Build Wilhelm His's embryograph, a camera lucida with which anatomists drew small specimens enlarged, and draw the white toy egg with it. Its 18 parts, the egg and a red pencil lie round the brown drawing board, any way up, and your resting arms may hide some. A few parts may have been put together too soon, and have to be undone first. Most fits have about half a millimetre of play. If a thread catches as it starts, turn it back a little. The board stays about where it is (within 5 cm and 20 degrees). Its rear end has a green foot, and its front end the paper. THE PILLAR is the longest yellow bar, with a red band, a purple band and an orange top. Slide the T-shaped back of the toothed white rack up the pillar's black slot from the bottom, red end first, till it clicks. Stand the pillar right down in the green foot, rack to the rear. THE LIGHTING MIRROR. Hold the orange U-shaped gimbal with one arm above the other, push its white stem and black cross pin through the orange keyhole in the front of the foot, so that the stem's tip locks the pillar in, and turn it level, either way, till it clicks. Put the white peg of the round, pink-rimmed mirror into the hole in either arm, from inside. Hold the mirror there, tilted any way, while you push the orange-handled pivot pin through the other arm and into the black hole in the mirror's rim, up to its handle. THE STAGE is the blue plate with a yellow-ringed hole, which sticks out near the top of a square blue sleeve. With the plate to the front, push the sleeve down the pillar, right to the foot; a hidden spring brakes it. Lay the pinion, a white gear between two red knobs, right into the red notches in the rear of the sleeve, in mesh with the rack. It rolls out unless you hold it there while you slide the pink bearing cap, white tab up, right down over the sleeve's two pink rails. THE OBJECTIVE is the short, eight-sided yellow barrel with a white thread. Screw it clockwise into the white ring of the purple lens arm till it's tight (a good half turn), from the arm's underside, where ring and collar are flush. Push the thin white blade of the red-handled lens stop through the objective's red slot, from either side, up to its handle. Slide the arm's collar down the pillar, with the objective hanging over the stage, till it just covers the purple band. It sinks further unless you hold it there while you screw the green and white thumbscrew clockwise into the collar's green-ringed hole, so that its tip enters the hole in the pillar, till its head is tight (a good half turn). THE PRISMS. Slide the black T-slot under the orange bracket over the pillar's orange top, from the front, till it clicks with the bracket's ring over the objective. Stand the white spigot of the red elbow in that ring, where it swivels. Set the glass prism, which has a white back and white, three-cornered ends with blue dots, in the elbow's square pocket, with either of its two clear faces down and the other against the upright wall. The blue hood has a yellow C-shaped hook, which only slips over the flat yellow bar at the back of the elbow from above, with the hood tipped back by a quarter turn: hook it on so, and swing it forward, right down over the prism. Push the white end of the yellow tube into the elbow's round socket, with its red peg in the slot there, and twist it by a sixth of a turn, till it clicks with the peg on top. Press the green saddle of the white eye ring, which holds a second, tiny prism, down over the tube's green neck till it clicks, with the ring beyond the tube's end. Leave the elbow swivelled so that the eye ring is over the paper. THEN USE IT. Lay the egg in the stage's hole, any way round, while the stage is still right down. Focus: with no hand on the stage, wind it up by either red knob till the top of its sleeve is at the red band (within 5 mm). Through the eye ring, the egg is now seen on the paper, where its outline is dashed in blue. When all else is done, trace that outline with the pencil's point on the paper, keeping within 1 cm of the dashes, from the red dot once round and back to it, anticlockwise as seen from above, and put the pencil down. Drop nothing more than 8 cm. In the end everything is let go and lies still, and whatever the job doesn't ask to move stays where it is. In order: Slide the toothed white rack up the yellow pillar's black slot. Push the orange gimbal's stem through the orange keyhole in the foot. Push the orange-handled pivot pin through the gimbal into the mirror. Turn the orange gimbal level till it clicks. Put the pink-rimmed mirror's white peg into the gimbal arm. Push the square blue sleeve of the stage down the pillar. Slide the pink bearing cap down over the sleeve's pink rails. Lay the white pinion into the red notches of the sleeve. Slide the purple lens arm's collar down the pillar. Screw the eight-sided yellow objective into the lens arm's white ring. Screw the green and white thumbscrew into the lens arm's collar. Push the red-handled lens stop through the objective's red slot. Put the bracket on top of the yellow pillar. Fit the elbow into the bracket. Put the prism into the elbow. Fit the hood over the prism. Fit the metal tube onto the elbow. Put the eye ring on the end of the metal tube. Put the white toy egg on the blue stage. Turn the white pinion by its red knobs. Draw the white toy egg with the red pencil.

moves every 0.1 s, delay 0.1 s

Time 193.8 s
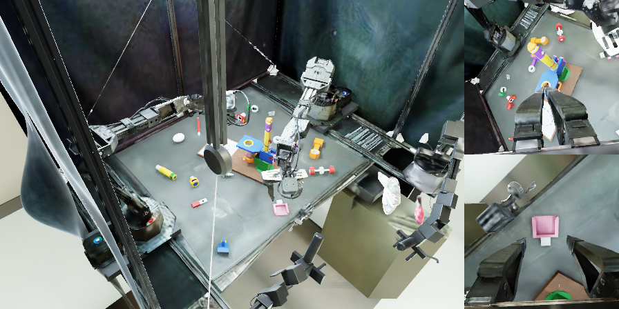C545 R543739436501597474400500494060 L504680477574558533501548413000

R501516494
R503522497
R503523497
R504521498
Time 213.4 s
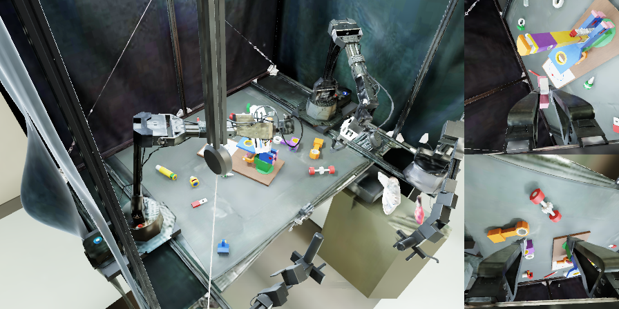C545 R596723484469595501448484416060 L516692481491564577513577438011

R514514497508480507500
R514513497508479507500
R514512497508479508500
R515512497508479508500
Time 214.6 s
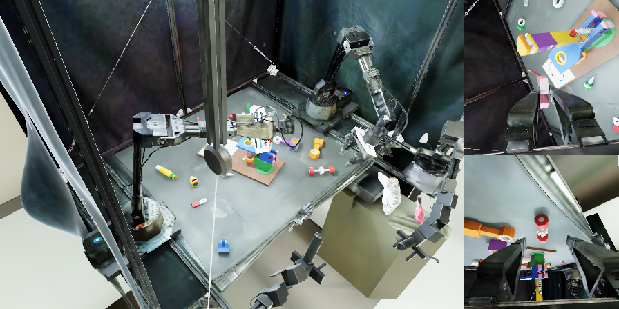C545 R607735480454589497502497400060 L516692481491564577513577438011

R491512505504498503500
R490512505504498503500
R491509504503499503500
R492506505502499502500
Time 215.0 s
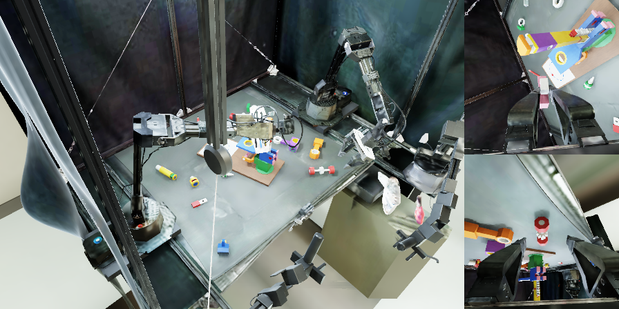C545 R606738480453588497504499400060 L516692481491564577513577438011

R494505505
R495504504
R494503504
R494502504
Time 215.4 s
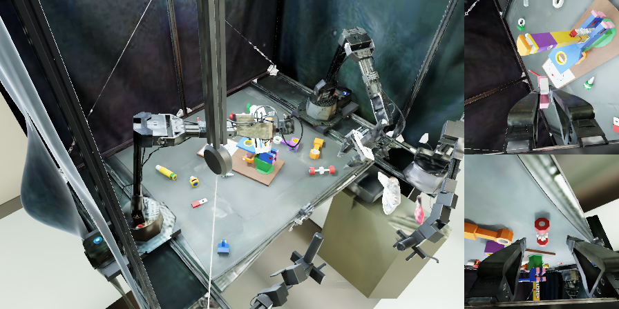C545 R605738481453588497505499400060 L516692481491564577513577438011

R495503503
R497502503
R499501501
hold
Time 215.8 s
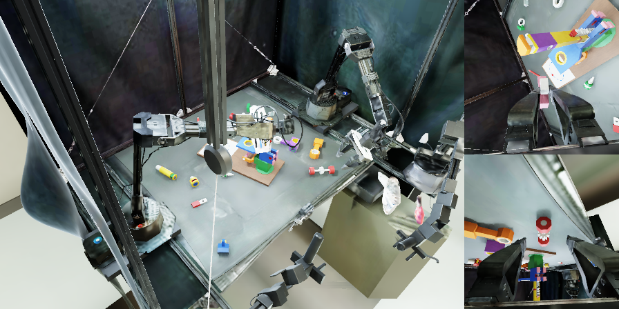C545 R604739481452588498505500400060 L516692481491564577513577438011

hold
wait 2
R495508499499500500488
R491515498498500500488
R492513498498501500493
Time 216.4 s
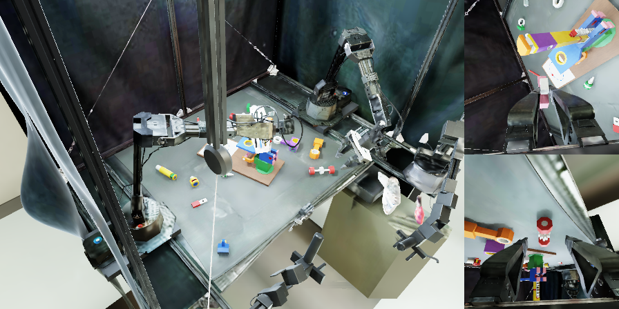C545 R603740481451587498505501400052 L516692481491564577513577438011

R493511499
R494511500
R495508500
R496508499
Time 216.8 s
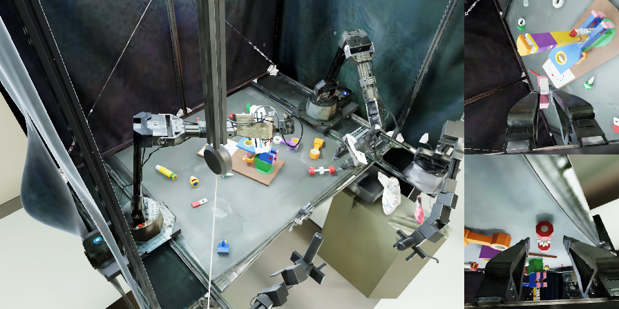C545 R600744481451587497505499400049 L516692481491564577513577438011

R496508500
R496508499
R497506500
R497506500500500500500
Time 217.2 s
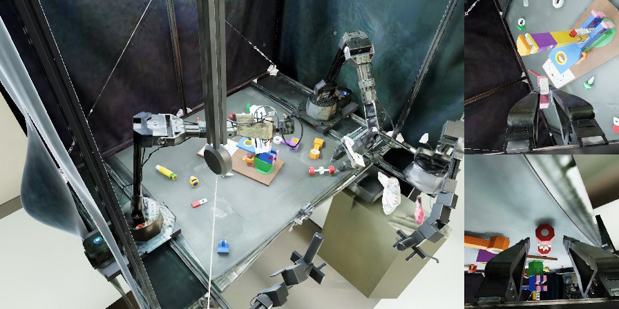C545 R599747481451587497505499400049 L516692481491564577513577438011

R497506501
R496507501
R497506501500501501500
R499504500
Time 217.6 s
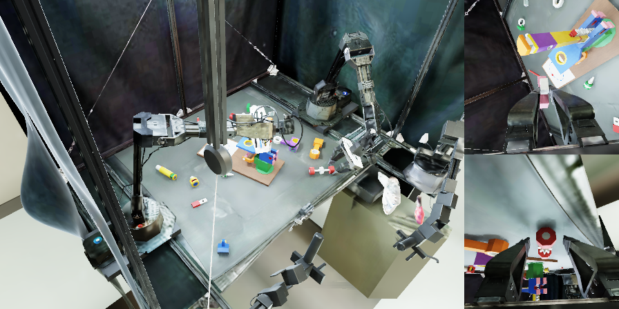C545 R598749481451587497506500400049 L516692481491564577513577438011

hold
hold
hold
hold
R501500499500500500460
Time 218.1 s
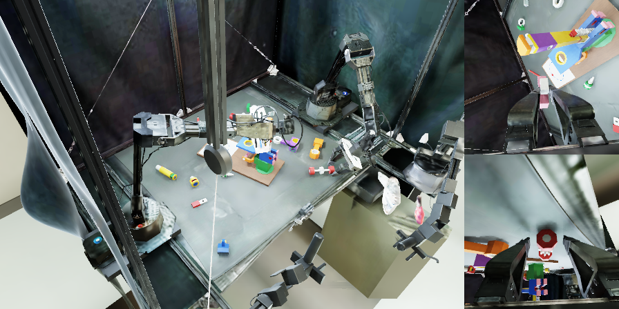C545 R597750481451587497505500400049 L516692481491564577513577438011

R501499499500500500460
R501499499500500499466
R501499499499500499472
R501499498499500500472
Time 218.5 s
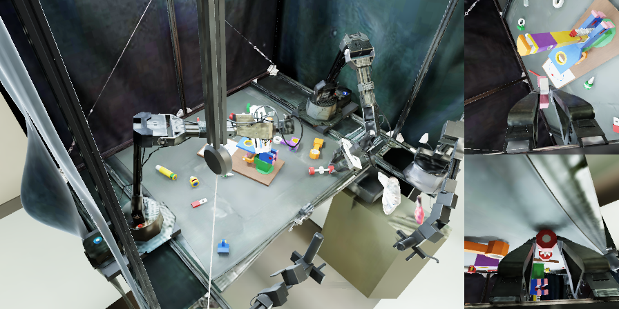C545 R597750482450587498505500400029 L516692481491564577513577438011

R500499499499500500472
R501499499
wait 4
R499486500 L508501496501500492490
R497472502501501501490 L515501493501499483490
R487466500503496502490 L516502491501499480490
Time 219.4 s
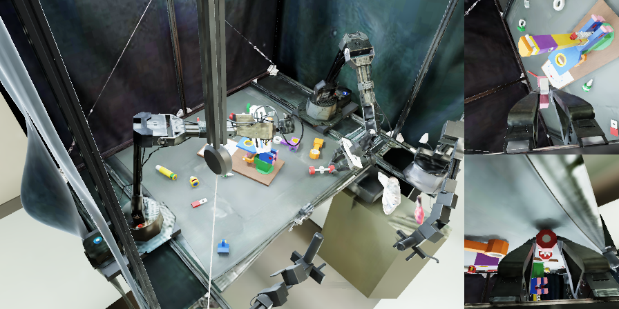C545 R597748482450587497505500400029 L517693481493564577519576438011

R478466495504490503490 L514501489500499481490
R479475495503491502490 L509499491500500486490
R476483495503489503490 L508500492499499486490
R473487494505484505490 L509501491499498483490
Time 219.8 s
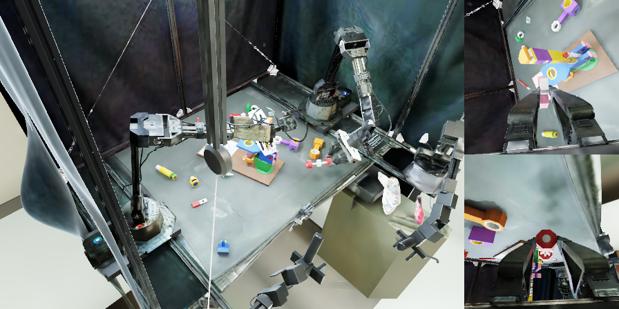C545 R592738481449586496515504401029 L522694478505564577537570439011

R467490496507482506490 L512501489498498480490
R465492499508482507490 L513500488497498479490
R467493502509482507490 L513501488496498479490
R468493503509482508490 L512501489496498480490
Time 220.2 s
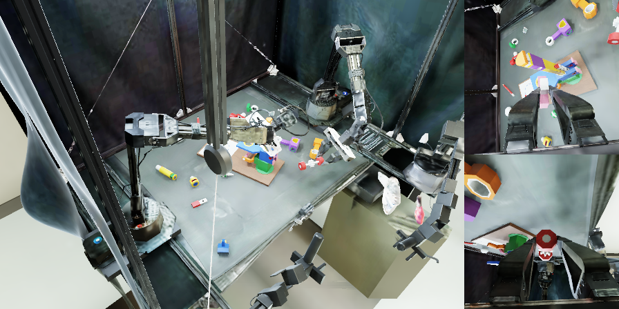C545 R581734478445583490536513408029 L526694475518563575556556439011

R468493505510482508490 L512502489496498480490
R469494505511482508490 L512502489495498481490
R469494506511482508490 L512502489495498481490
R470494507511482508490 L512502490494497481490
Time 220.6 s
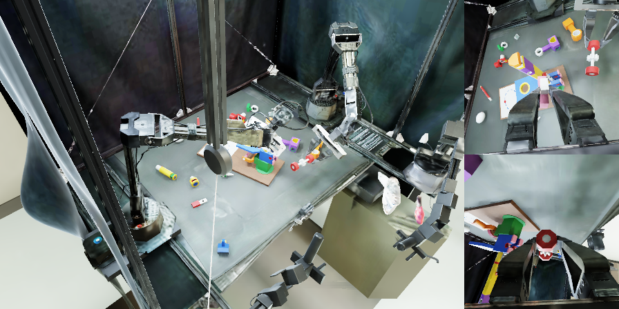C545 R571731479441580486555527421029 L531695473530562573572536440011

R471494508512483509490 L512503496495497481490
R472495509512483509490 L512504501495497481490
R473498509512484508490 L511508513498496483490
R475499510510487507490 L509511523500495487490
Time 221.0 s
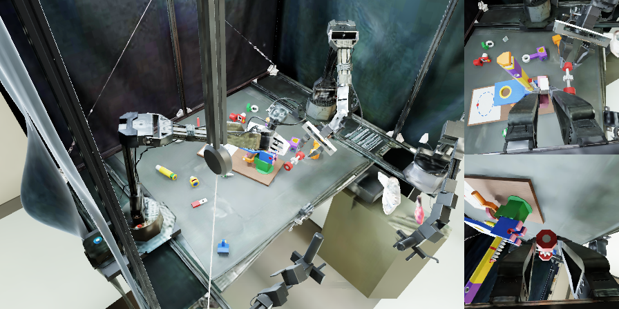C545 R561728480437576483567542438029 L537696471542557571581511443011

R479501510509490506490 L506516527502495491490
R486502508506493504490 L503514519502497496490
R489506507505495503490 L501517511
R491508508504497502490 L500519505
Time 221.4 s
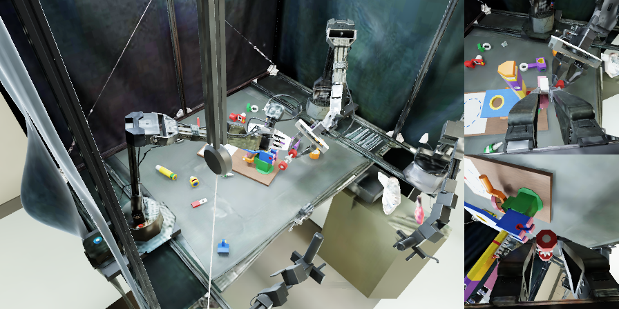C545 R555727482435574481570549449029 L540698478545551573585500448011

R491509509504498502490 L498520505500500501490
R492510509504498501490 L497518506
R493510508504498501490 L496516505
R493509507504498501490 L496515504501499502490
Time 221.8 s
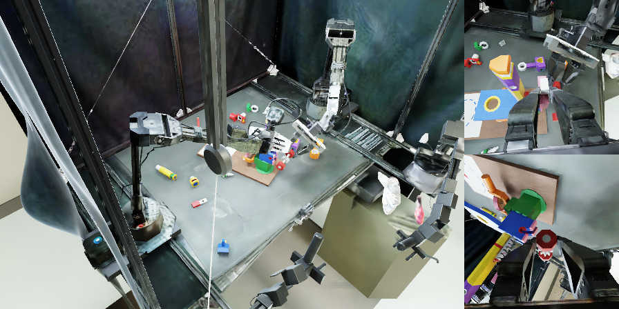C545 R553729484435573481571551451029 L541702479546550574585499448011

R494509507504499501490 L497515503
R494510508505499501490 L497515503
R495510508504499501490 L497513503
R496509506504499501490 L496510502
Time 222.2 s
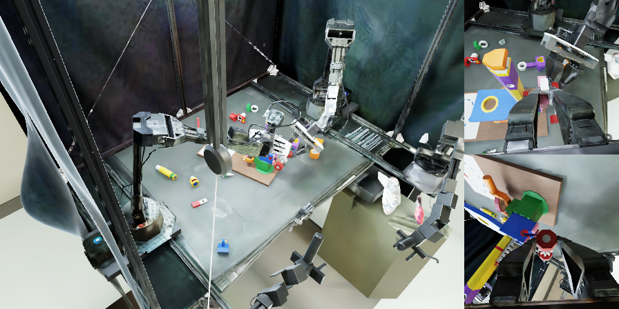C545 R551729484434573481571552453029 L541705480545549574586499448011

R497507506504499501490 L495508502
R498506505503499501490 L495507502
R498507505503499501490 L495508502
R499506504503500500490 L495508502
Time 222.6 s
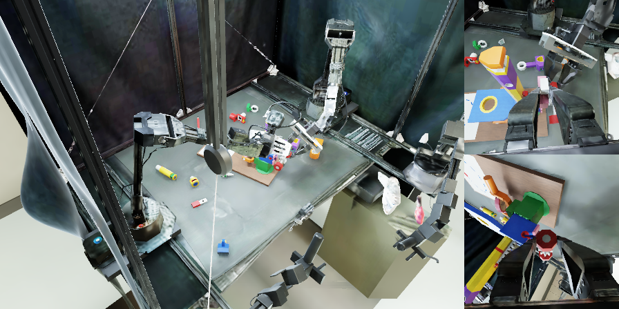C545 R551730485434573481571553454029 L541706480545549574585499448011

R499505504 L496505502
R499502503 L498502502
R499501502
hold
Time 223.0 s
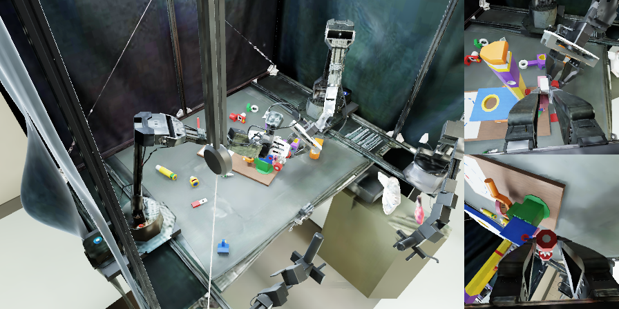C545 R550731486434573482571553455029 L540708481544550574586500448011

hold
hold
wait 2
R497499500
R494499500499501500490
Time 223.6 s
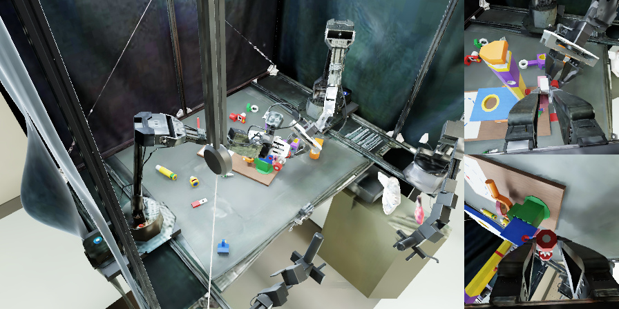C545 R550731486434573482571554455029 L540708481544550574586501448011

R493498501
R494498500
R496498500
R496497500
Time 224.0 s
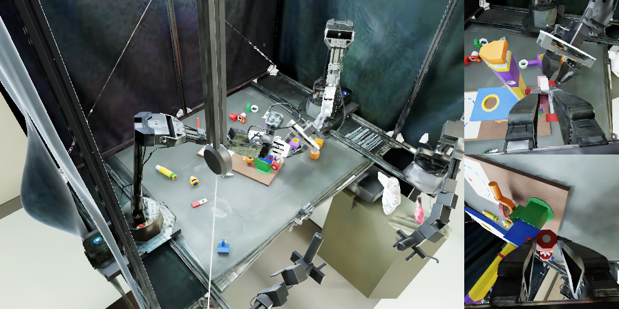C545 R548731487434573483571553454029 L540708481544550574586501448011

R496497500
R496496500
R496496501
R495496501
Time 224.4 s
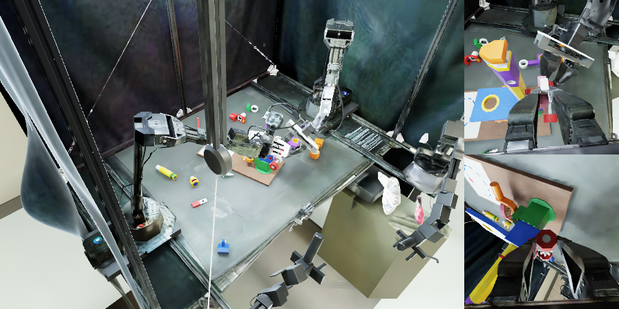C545 R547732488434573483571553454029 L540708481544550574586501448011

R498496500
R499496499
R500496498
R500496498
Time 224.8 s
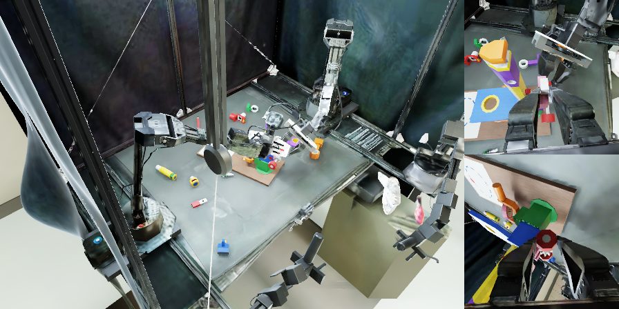C545 R546731488434573484571553454029 L540708481544550574586501448011

R500496498
R500497499
hold
hold
hold
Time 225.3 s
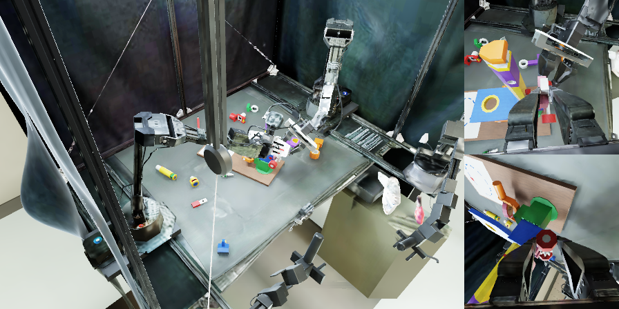C545 R546731488434573482571553454029 L540708481544550574586501448011

hold
R497499501
R494500504
R492500505500499500490
R493499505
R494499504
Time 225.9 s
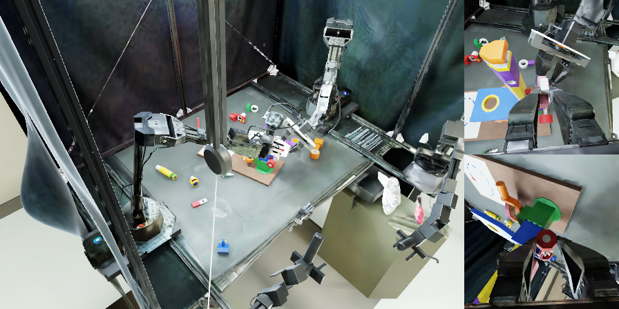C545 R544730489434573482571553454029 L540708481544550574586501448011

R495499503
R495500503
R495500504
R495500504
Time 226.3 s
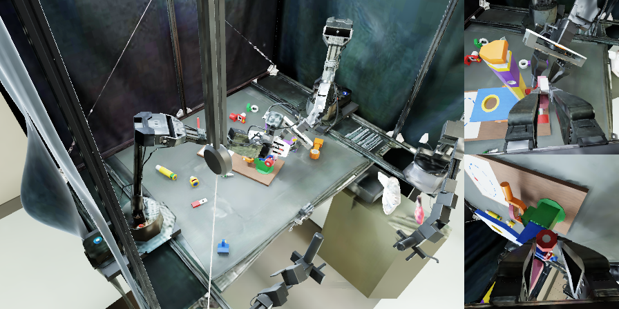C545 R542730490434573482571553454029 L540708481544550574586501448011

R495499503500499500490
R498500501
R499499501
hold
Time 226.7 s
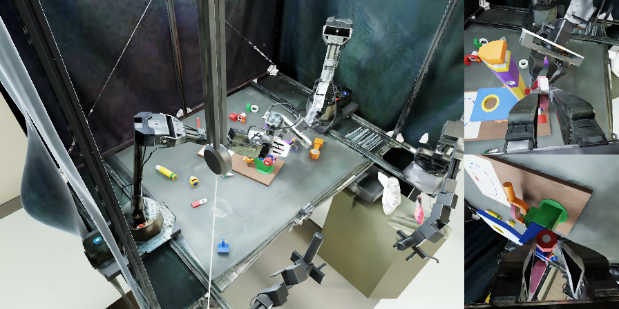C545 R541730491434573481572553455029 L540708481544550574586501448011

hold
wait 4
L499500499498500497490
L497500499497501494490
L497500499497501495490
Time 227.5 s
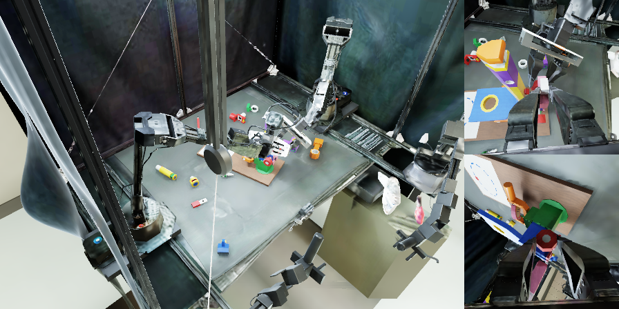C545 R541730491435573481572553455029 L541708481545551574586499448011

L497497499
L497496499
L497497498
L498496499
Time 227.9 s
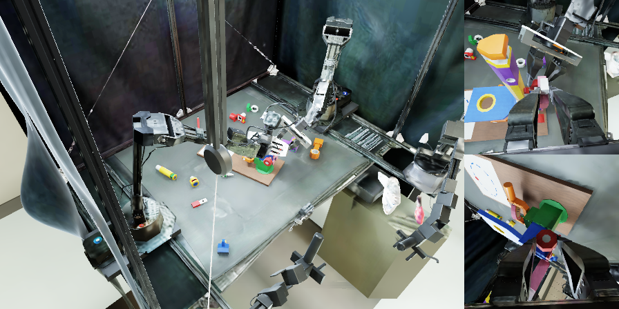C545 R541730491435573481572553455029 L540709481547551572585496448011

L498497499
L498497499
L499499499
hold
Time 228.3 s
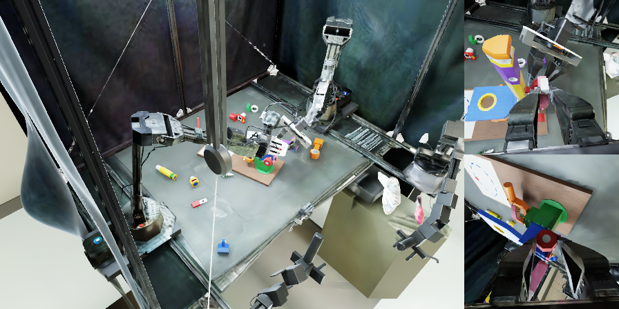C545 R541730491435573481572553455029 L540708481547550572585495448011

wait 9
L500502500
L500505500
L500507500
L500508500
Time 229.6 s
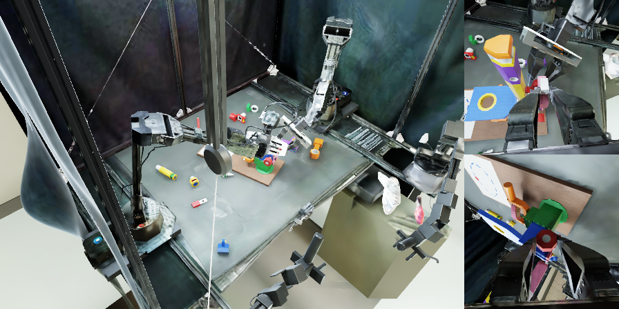C545 R541730491435573481572553455029 L540708481548550572585494448011

L500509500
L501510499
L500511500
L501512499
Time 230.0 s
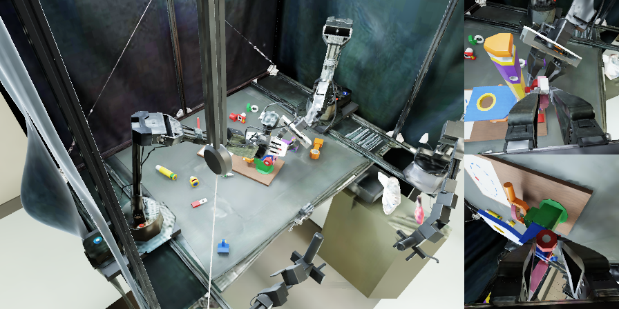C545 R541730491435573481572553455029 L540708481548549573585493448011

L500513499499500503490
L500513499499501503490
L500511499
L500509499
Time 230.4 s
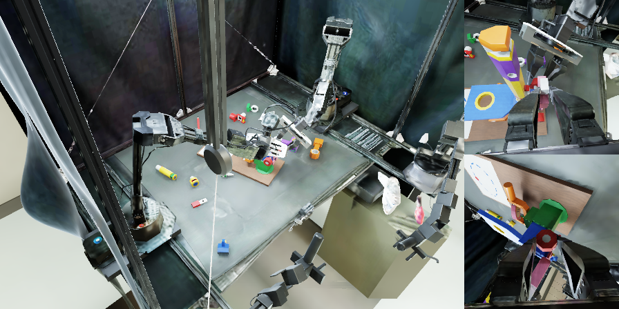C545 R541730491435573481572553455029 L540710480548550572585493448011

L500508499
L500508500
L500508500
L500506500
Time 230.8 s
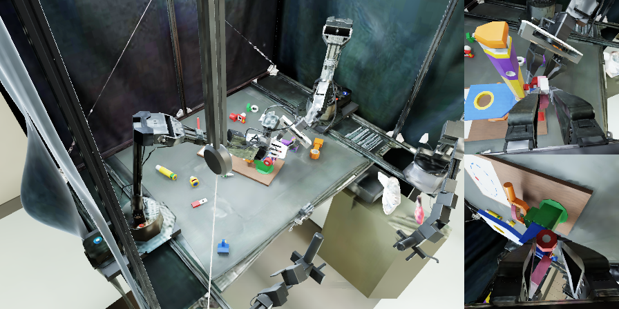C545 R541730491435573481572553455029 L540711480548550572585494448011

L500505499
L500503499
hold
hold
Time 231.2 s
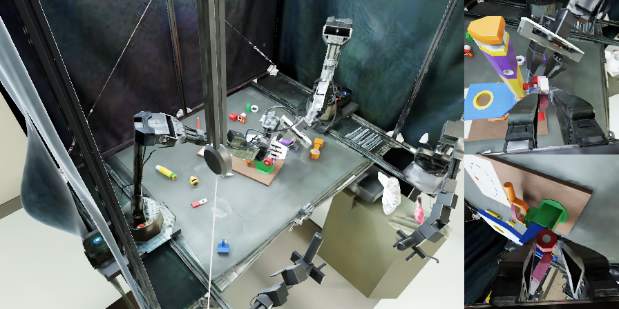C545 R541730491435573481572553455029 L540712480548551572585495448011

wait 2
L500504500
L499508501
L499510501
L499510501
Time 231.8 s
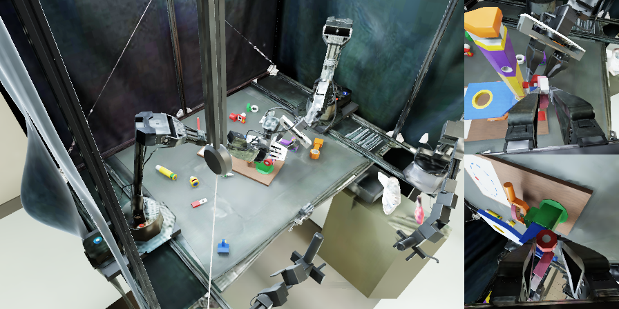C545 R541730491435573481572553455029 L540714480548551572585495447011

L500507501
L500506501
L499508501
L499506501
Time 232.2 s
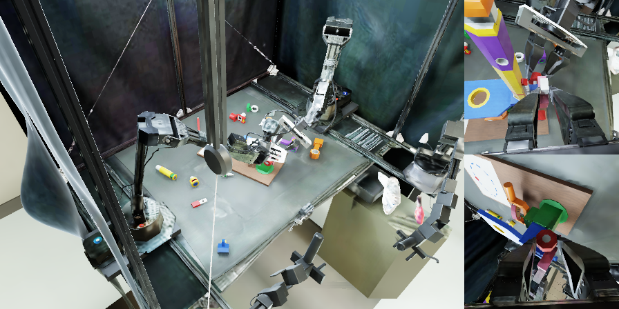C545 R541730491435573481572553455029 L540716480548551571585495447011

L499505501
L499505501
L499506501
L500506501
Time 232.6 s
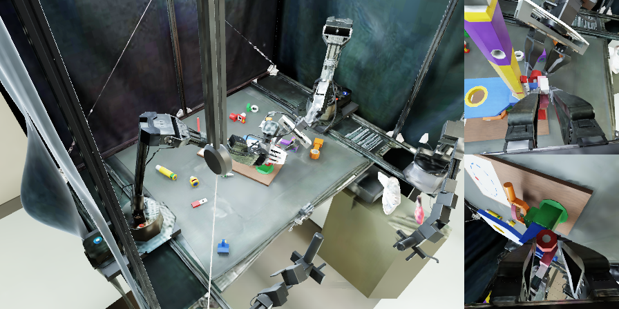C545 R541730491435573481572553455029 L540718480548551571585495447011

L499504501
L499502501
hold
hold
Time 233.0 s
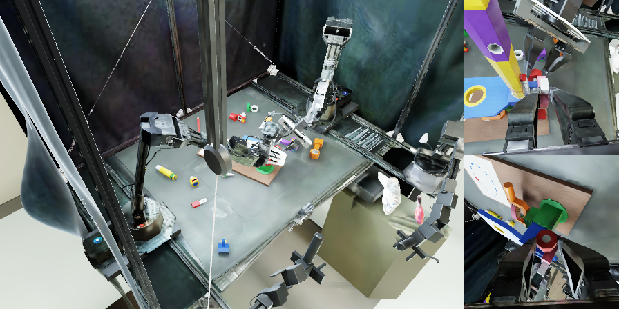C545 R541730491435573481572553455029 L540719480548551571585495447011

L499501501
hold
L499502501
hold
R501500499500500500514 L500498501500500500514
R501500498499500500510 L501495503500500500510
R502500498500500500508 L501495502500500500507
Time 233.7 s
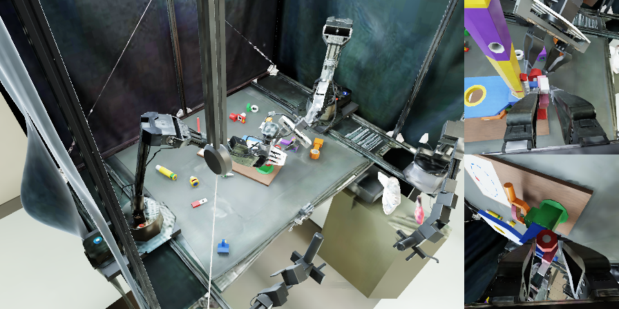C545 R541729491434573482572553455034 L540720480547551571585495447017

R507501495 L502494501
R515492498 L497486491
R524483500 L491479480502501499500
R527479502500499499500 L485475476501500498500
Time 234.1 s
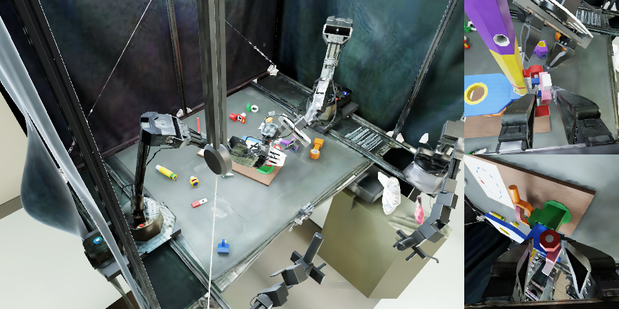C545 R541727493434573483570553453039 L538720479546553571586495448021

R526482505500500498500 L481476477500498498500
R519494507498506495500 L474489486497491498500
R513505509496511492500 L468502492494485498500
R510508505497509493500 L475504496495488498500
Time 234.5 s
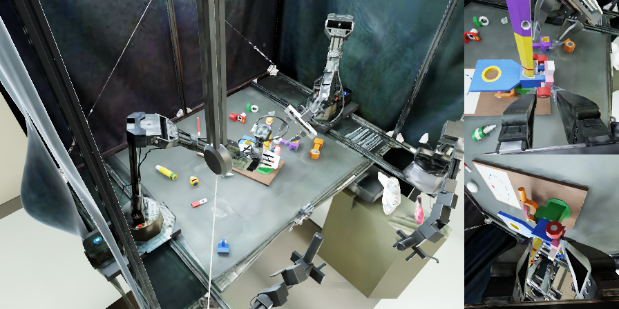C545 R546721497434574487568551446039 L530717473541555573589494455021

R509508504496509493500 L475505495495488498500
R509508505495512492500 L471506493494486498500
R508507502496509493500 L476504493496488498500
R509506503496510493500 L475505493496488498500
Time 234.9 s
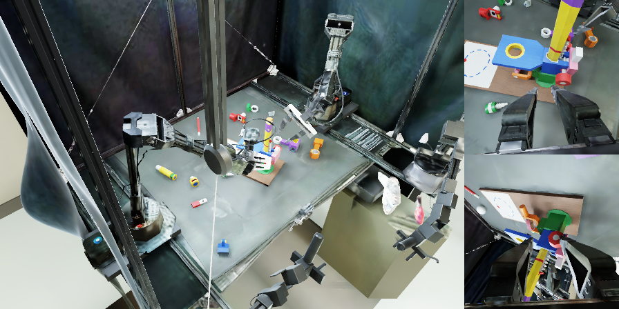C545 R547723501438578494562543434039 L519722471528560575596491472021

R509506503495511493500 L470507492495486499500
R508505501496509494500 L474504492496488499500
R508505500496510493500 L472505491496487499500
R509505501495512493500 L469506490496486499500
